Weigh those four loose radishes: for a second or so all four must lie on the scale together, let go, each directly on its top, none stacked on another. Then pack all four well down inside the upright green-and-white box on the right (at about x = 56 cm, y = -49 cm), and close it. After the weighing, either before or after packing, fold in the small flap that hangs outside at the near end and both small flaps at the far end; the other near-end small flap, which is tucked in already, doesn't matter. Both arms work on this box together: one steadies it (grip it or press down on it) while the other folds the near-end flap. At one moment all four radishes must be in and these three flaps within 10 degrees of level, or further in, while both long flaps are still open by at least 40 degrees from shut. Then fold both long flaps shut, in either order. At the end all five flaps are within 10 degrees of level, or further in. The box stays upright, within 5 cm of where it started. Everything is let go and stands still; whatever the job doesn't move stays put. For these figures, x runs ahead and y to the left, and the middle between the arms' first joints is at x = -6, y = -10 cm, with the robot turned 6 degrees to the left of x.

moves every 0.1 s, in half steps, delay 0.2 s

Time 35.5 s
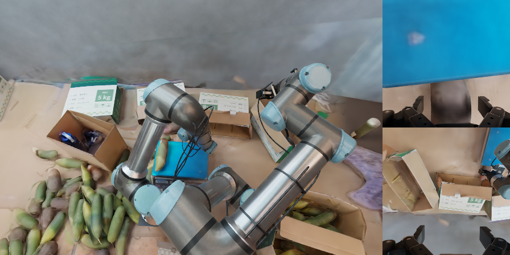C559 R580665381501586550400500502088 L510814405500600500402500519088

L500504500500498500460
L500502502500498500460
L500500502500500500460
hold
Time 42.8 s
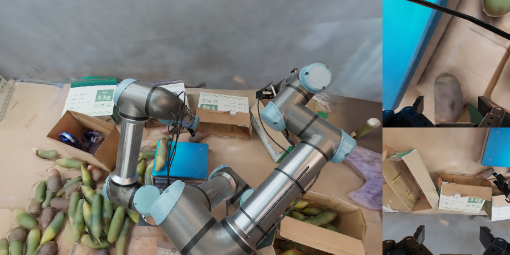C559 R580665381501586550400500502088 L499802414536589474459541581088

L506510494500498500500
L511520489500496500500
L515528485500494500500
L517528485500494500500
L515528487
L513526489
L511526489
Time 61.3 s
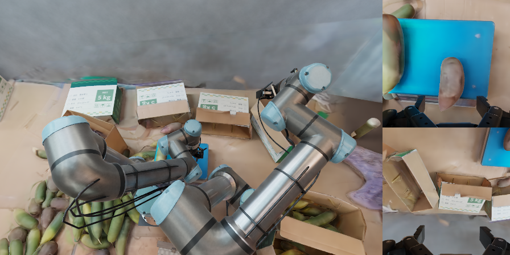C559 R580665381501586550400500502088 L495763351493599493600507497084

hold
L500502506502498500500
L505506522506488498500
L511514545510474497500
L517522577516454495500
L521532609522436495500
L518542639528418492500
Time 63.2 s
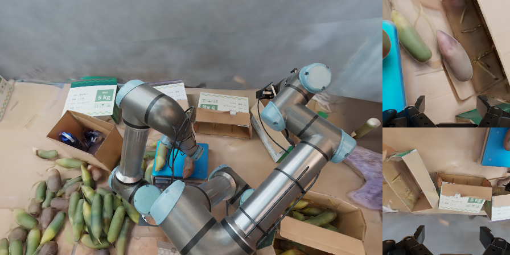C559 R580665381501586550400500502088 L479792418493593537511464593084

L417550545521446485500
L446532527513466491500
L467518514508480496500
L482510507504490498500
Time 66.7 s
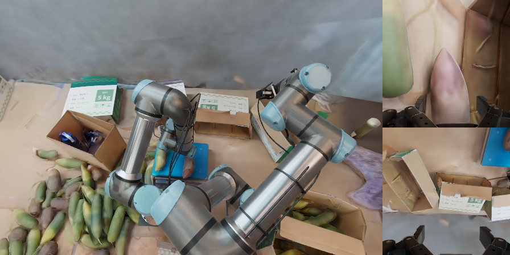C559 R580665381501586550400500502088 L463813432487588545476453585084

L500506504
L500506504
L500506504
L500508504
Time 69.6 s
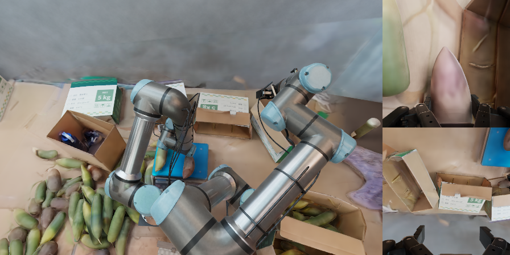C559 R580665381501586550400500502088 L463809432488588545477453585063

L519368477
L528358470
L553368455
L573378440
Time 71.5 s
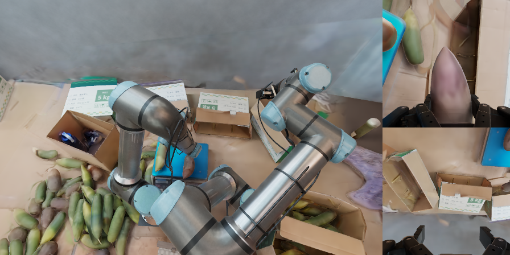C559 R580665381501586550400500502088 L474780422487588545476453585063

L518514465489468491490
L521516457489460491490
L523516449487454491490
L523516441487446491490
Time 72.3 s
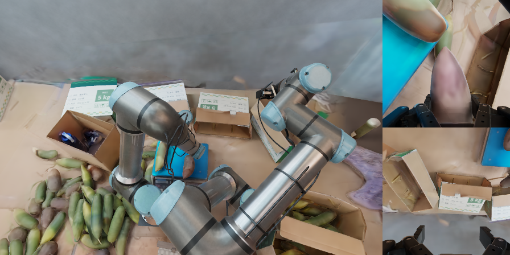C559 R580665381501586550400500502088 L478784411480593531445463575063

L511506419494430502490
L507502419494430506490
L503498420496430508490
L499494422499432510490
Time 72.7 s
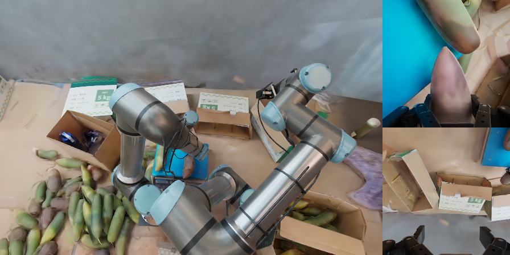C559 R580665381501586550400500502088 L480785401473594521426466558063

L497492424503434512490
L496490428505438514490
L494488432507444516490
L492486440507450516490
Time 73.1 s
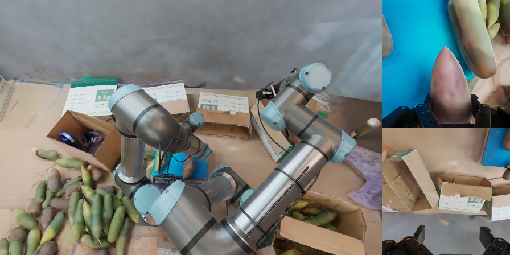C559 R580665381501586550400500502088 L479785392464593511414462535063

L491486446507456514490
L491486456507462512490
L494488464507470510490
L496490474504478508490
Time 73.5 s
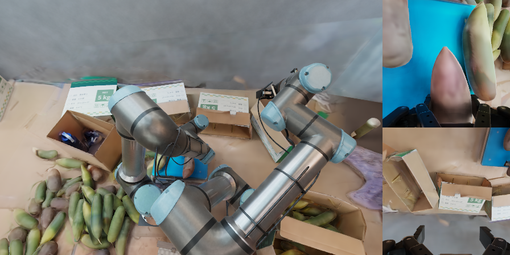C559 R580665381501586550400500502088 L478783385456590506412456515063

L497492484502486506490
L500496492502492502490
L500498496
hold
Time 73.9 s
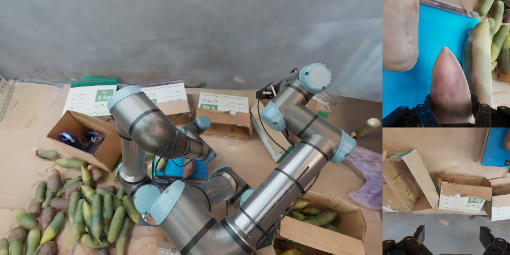C559 R580665381501586550400500502088 L478782382453588503412453507063

hold
hold
hold
hold
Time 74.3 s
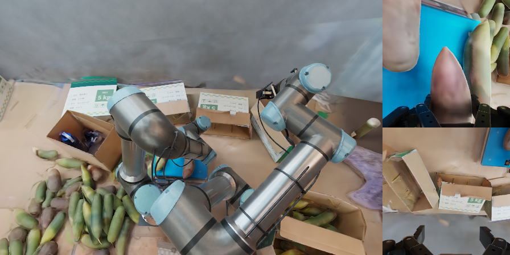C559 R580665381501586550400500502088 L478782382454588503412453506063

L500512500
L500524500
L500534500
L500538500
L500534500
L500530500
L498526500
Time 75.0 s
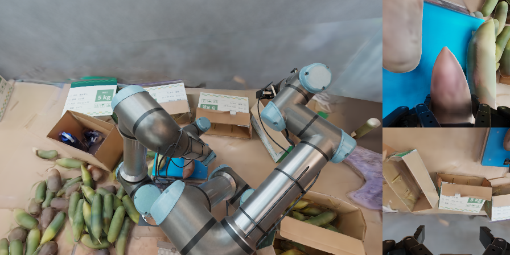C559 R580665381501586550400500502088 L478786382454589503412454506063

L498522500
L498516498498500502518
L498510498498500502518
L498506498498500502518
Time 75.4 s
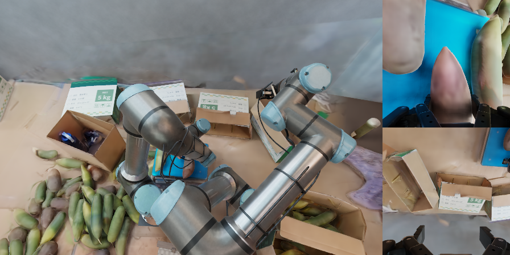C559 R580665381501586550400500502088 L478789382454589503412454506063

L500504500500500500518
L500502500500500500518
hold
hold
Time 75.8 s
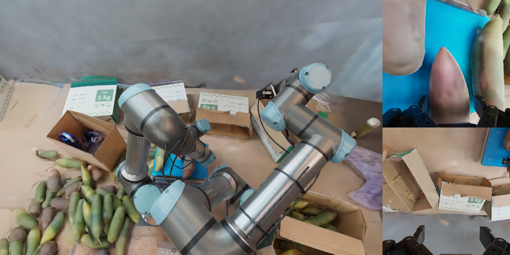C559 R580665381501586550400500502088 L478789382453588503412453506081

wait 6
L500458500
L500414500
L473388516500500500486
L448376529500500500486
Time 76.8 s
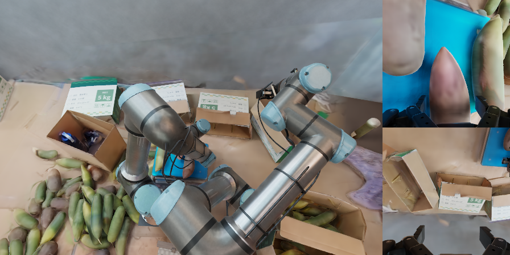C559 R580665381501586550400500502088 L478787381453588503412453506081

L416380543500500500486
L395386554
L383390559500500500493
L376394564
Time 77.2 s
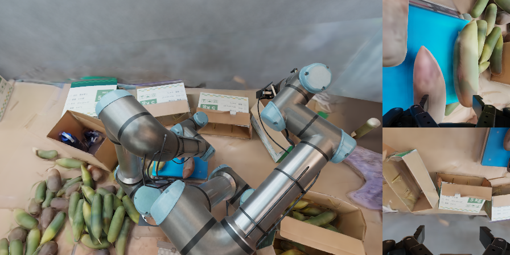C559 R580665381501586550400500502088 L471773385453588503412453506067

L403420548
L434444534
L461468518
L481482511
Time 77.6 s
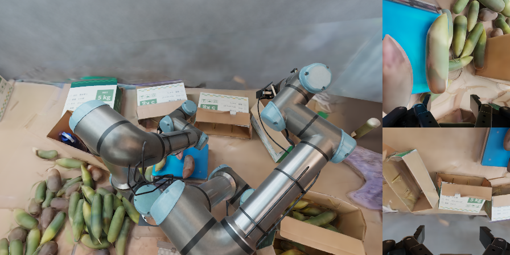C559 R580665381501586550400500502088 L458762392453588503412453506067

L490490507
L496494504
hold
hold
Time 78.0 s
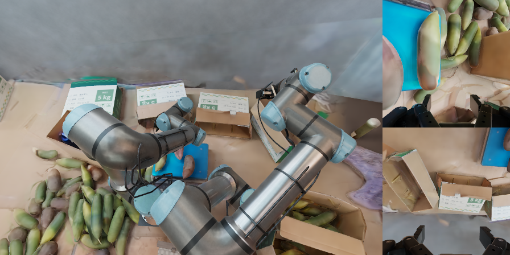C559 R580665381501586550400500502088 L455760393453588503412453506067

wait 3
L502504500498502500500
L504508506492506502500
L509516515482514503500
L514526525470524506500
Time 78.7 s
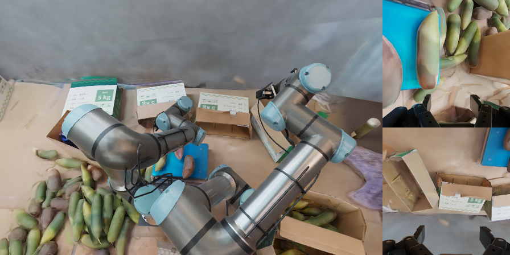C559 R580665381501586550400500502088 L455759393453588503412453506067

L518538537458534506500
L521550545446542505500
L521564553436548504500
L521578557428552502500
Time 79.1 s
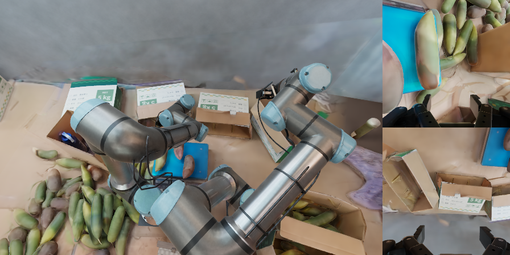C559 R580665381501586550400500502088 L457763397451587496415453522067

L520592559422556499500
L516604559418558495500
L511614557415556491500
L507622552415554487500
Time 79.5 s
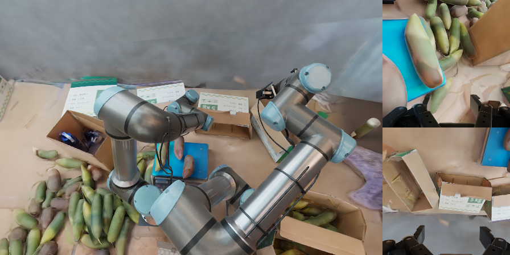C559 R580665381501586550400500502088 L460772404448583482424464553067

L503624546417550483500
L498624538421546481500
L496616528427542480500
L493606520437534482500
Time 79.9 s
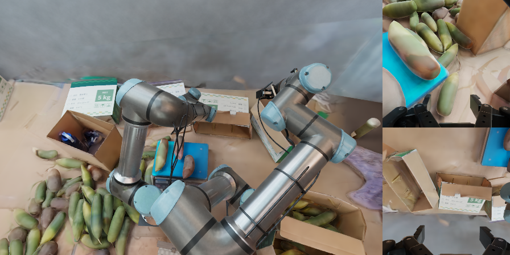C559 R580665381501586550400500502088 L461786410446577465437491578067

L493588514449528483500
L494566508461520486500
L494544504475512491500
L496526502486506495500
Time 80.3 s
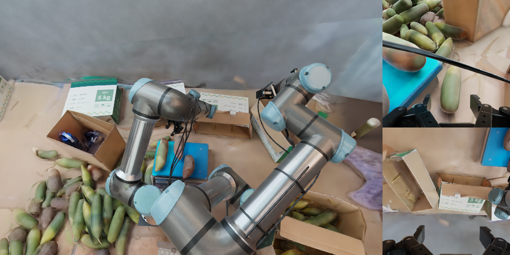C559 R580665381501586550400500502088 L461798413446571454449516585067

L498514500492502498500
L498506500
hold
hold
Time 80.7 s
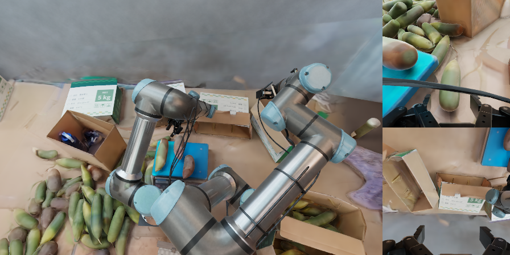C559 R580665381501586550400500502088 L461801413446569452452522585067

hold
hold
hold
hold
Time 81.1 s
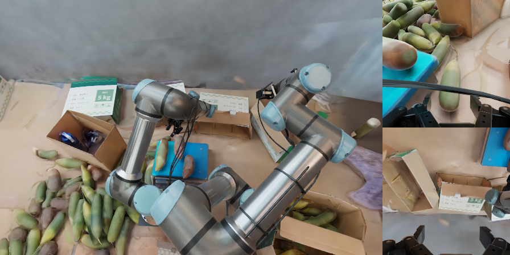C559 R580665381501586550400500502088 L460801413446568451452523585067

hold
L496510494
L491520488500502498500
L487528483
L483532481
L483530481
L483528485
L485526487
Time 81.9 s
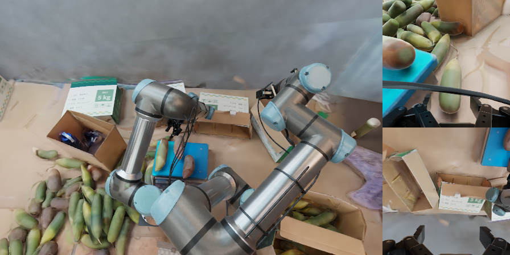C559 R580665381501586550400500502088 L459805411446569451453523585066

L487524487
L487524487
L487522489
L489516491
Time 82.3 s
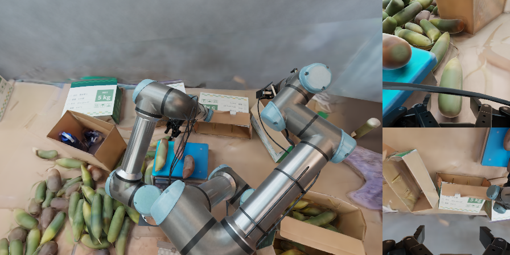C559 R580665381501586550400500502088 L457808410446569451453523585066

L490516493
L492514492
L492514492
L492514492
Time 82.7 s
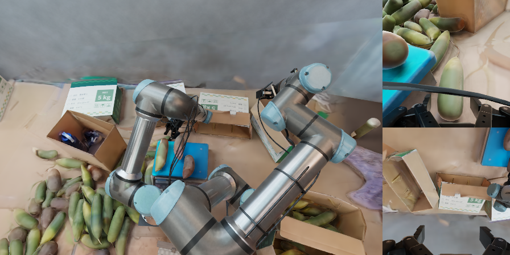C559 R580665381501586550400500502088 L456810408446569451453523585066

L492514492
L492514492
L494512494
L494510494
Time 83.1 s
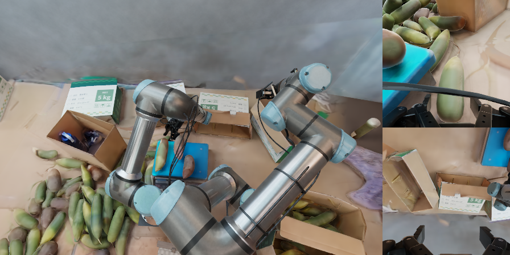C559 R580665381501586550400500502088 L455811408446569451453523585066

L494510494
L494508494
L496508494
L496508496
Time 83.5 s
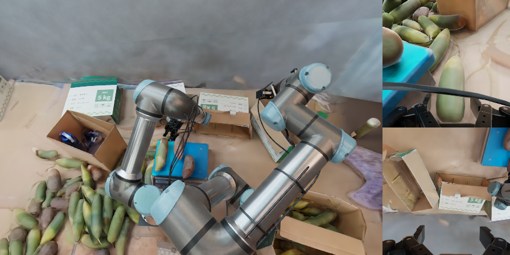C559 R580665381501586550400500502088 L454813407446569451453523585066

L496506496
L496506496
L496506496
L496508496
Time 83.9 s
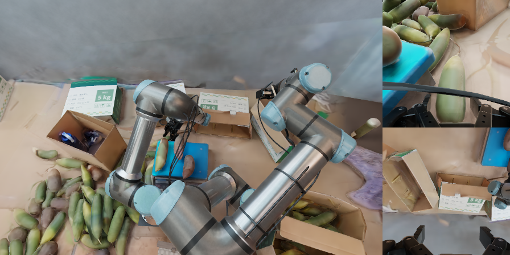C559 R580665381501586550400500502088 L454813406446569451453523585066

L496508496
L496508496
L496508496
L496506496
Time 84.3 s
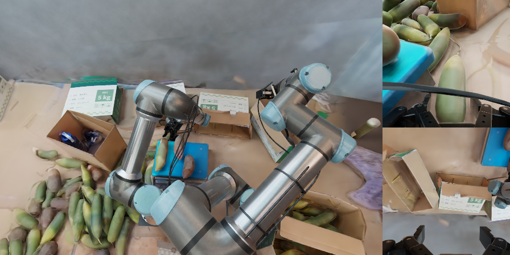C559 R580665381501586550400500502088 L453814406446569451453523585066

L496504498
L498500498
L498500500500502500460
L500500500500502500460
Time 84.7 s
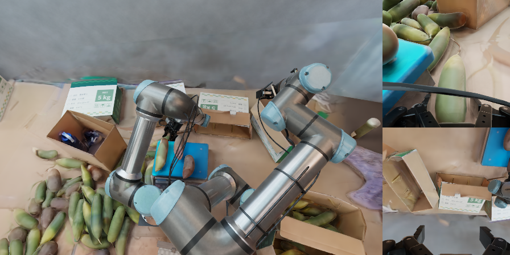C559 R580665381501586550400500502088 L453815406446569451453523585066

L500500500500502500460
hold
L502498500500500500460
L500498500500500500460
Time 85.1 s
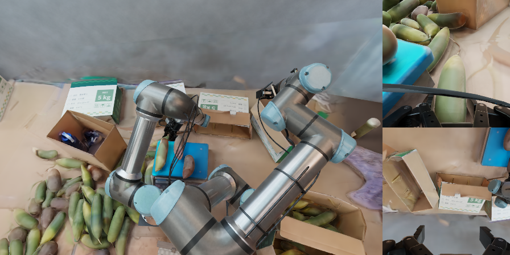C559 R580665381501586550400500502088 L453815406446569452453523585051

L500498500500500500460
L500498500500500500460
hold
hold
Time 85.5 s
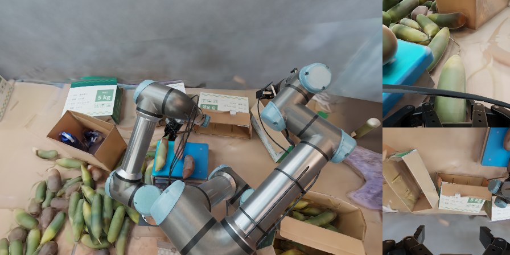C559 R580665381501586550400500502088 L453815406446569452453523585051

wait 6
L502490506
L505480512
L507470518
L507462522
L505470518
L503478512
L502488508
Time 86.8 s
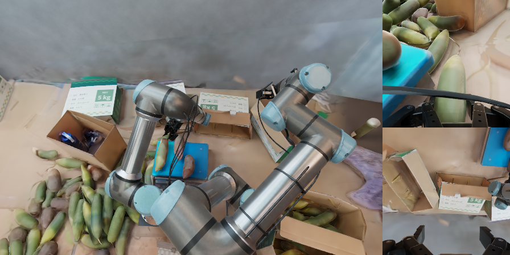C559 R580665381501586550400500502088 L454811407446569452453523585051

L500494504
L500496502
hold
hold
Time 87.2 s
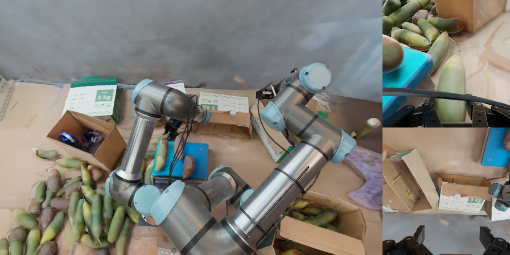C559 R580665381501586550400500502088 L454809408446569452453523585051

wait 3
L502486508
L505470516
L507444522
L510424527
L512400529
L514384529
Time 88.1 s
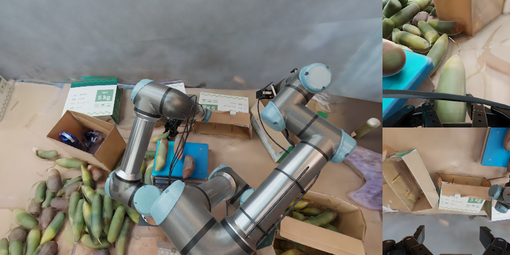C559 R580665381501586550400500502088 L454805410446569452453523585051

L514372529
L516364529
L514356525
L513350523
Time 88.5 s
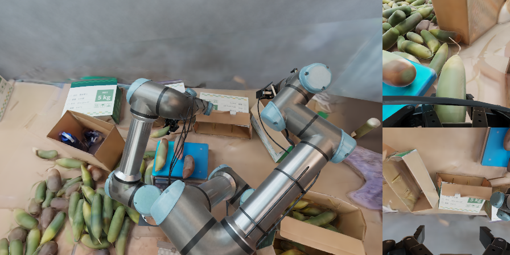C559 R580665381501586550400500502088 L456791414446569452453523585051

L534354502
L557358485
L586370465
L607380452
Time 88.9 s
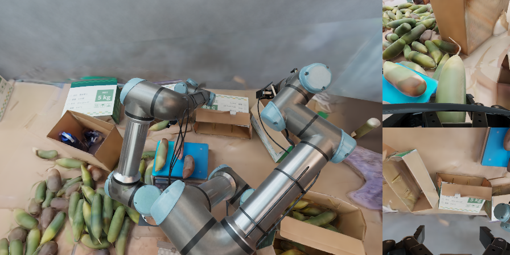C559 R580665381501586550400500502088 L459773416446569452453523585051

L619388443
L626394436
L597420450
L568446464
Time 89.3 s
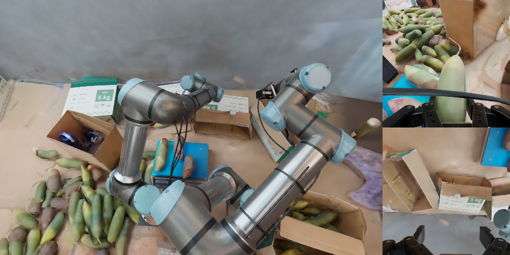C559 R580665381501586550400500502088 L471759410446569452453523585051

L539470480
L521486489
L512494495
L506498498
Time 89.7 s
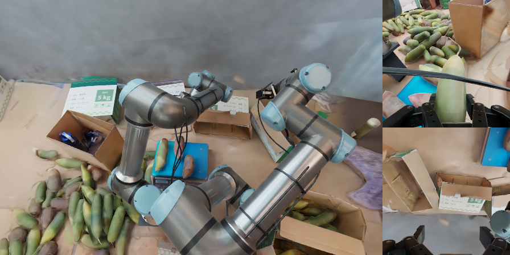C559 R580665381501586550400500502088 L479752406446569452453523585051

hold
hold
L496502502
L496502502
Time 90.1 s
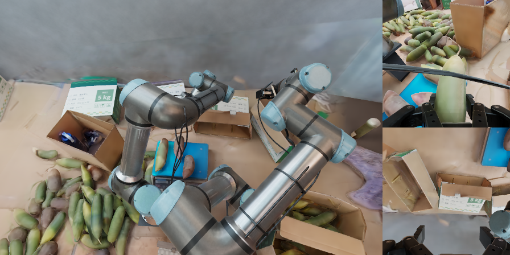C559 R580665381501586550400500502088 L480752406446569452453523585051

L496502502
L496502502
hold
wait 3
L506506494500494500490
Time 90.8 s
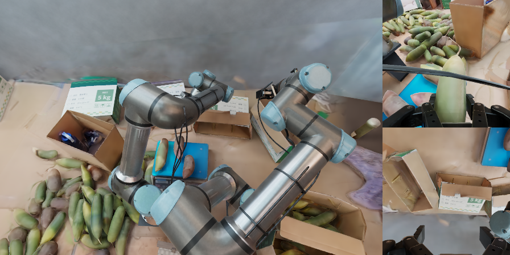C559 R580665381501586550400500502088 L480752406446569452453523585051

L519520483504482498490
L542538465508462496490
L567558448510440495490
L594574434510418495490
L618582427508400496490
L634582426504388496490
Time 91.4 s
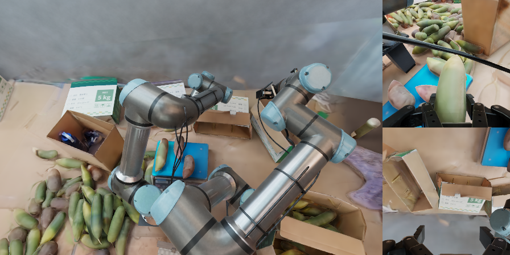C559 R580665381501586550400500502088 L485757402456571445440521577051

L644572429500384496490
L643560439494386498490
L633544452490396499490
L614530463486412499490
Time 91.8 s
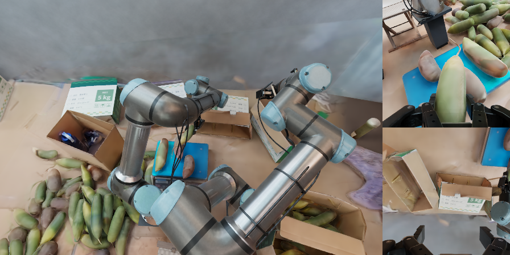C559 R580665381501586550400500502088 L501767393486573433412522542051

L587518475488434499490
L557510485490456499490
L534504492494474500490
L518502495496486500490
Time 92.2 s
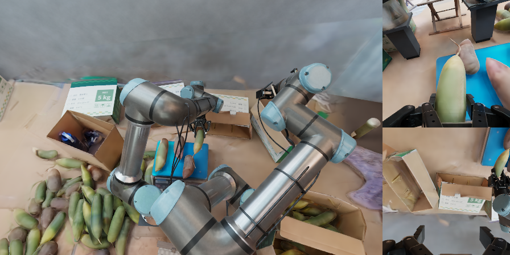C559 R580665381501586550400500502088 L514771389511570429403523508051

L508500498498494500490
L504500498
hold
hold
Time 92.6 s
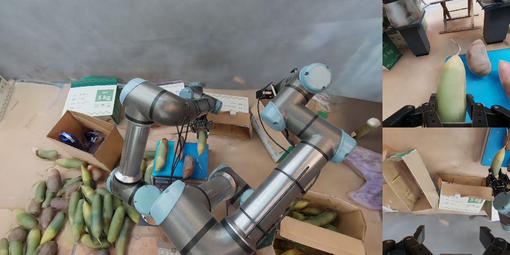C559 R580665381501586550400500502088 L516771388515569429403523503051

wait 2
L500512500
L500524500
L500536500
L500542500
L500546500
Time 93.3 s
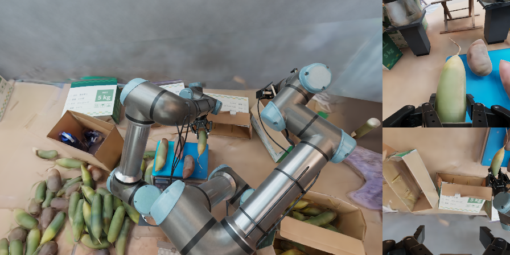C559 R580665381501586550400500502088 L517773388515569429403523502051

L500548500
L500550500
L500550500
L500540500
